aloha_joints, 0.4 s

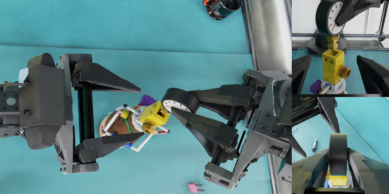R joints 23 -4 9 -58 62 79, -43 -18 310, 49 71 -51, 82 -57 -1, 17. L joints -10 -15 50 -16 -39 12, -44 38 272, -1 -100 1, -100 1 1, 57. Camera -114 199 696, 19 -38 -90, -9 -92 37
[-0.173, -0.263, 0.873, -0.279, -0.676, 0.214, 0.84, 0.397, -0.077, 0.163, -1.012, 1.074, 1.370, 0.26]

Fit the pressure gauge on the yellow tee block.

[-0.173, -0.263, 0.873, -0.279, -0.676, 0.214, 0.84, 0.398, -0.073, 0.173, -1.015, 1.068, 1.381, 0.00]
